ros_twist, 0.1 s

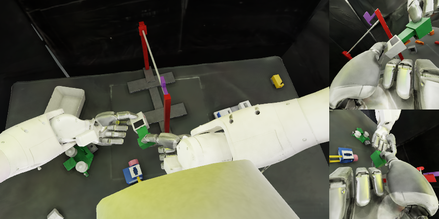R 350 53 196, 28 91 -31, 12 28 95, 25, tips -49 -79 197, -46 -113 198, -27 -77 97, -7 -79 92, 11 -86 82. L 432 73 179, -12 -95 27, -16 -25 -95, 25, tips -47 76 195, -48 112 195, -27 78 98, -5 80 94, 13 86 84. Camera 171 32 800, 41 -7 -91, -17 -99 0

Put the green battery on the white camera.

right_twist: {linear: {x: 0.015, y: 0.004, z: -0.001}, angular: {x: 0.00, y: 0.00, z: 0.00}}
right_gripper: {position: 0.000}
right_thumb: {thumb_x: 0.000, thumb_y: 0.000, thumb_z: 0.000}
right_index: {index_x: 0.000, index_y: 0.000, index_z: 0.000}
right_middle: {middle_x: 0.000, middle_y: 0.000, middle_z: 0.000}
right_ring: {ring_x: 0.000, ring_y: 0.000, ring_z: 0.000}
right_little: {little_x: 0.000, little_y: 0.000, little_z: 0.000}
left_twist: {linear: {x: 0.000, y: 0.000, z: 0.000}, angular: {x: 0.00, y: 0.00, z: 0.00}}
left_gripper: {position: 0.000}
left_thumb: {thumb_x: 0.000, thumb_y: 0.000, thumb_z: 0.000}
left_index: {index_x: 0.000, index_y: 0.000, index_z: 0.000}
left_middle: {middle_x: 0.000, middle_y: 0.000, middle_z: 0.000}
left_ring: {ring_x: 0.000, ring_y: 0.000, ring_z: 0.000}
left_little: {little_x: 0.000, little_y: 0.000, little_z: 0.000}
